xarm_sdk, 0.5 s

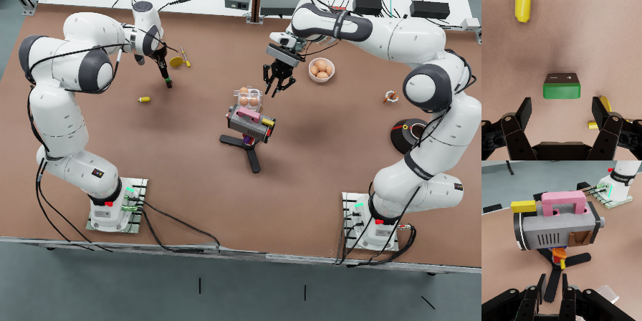R 381 -74 245, -62 34 -71, 48 88 1, 26. L 561 394 101, -1 0 -100, 94 35 -1, 78. Camera -302 10 1276, 36 1 -93, 6 -100 1
right.set_servo_cartesian([381.2, -74.2, 244.8, 179.0, -44.9, 152.3])
right.set_gripper_position(250)
left.set_servo_cartesian([561.3, 394.1, 101.4, -179.7, -0.3, 110.7])
left.set_gripper_position(754)

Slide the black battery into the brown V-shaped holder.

right.set_servo_cartesian([381.0, -74.2, 244.8, 179.0, -44.9, 152.3])
left.set_servo_cartesian([562.9, 394.3, 67.1, -179.9, -0.3, 110.8])
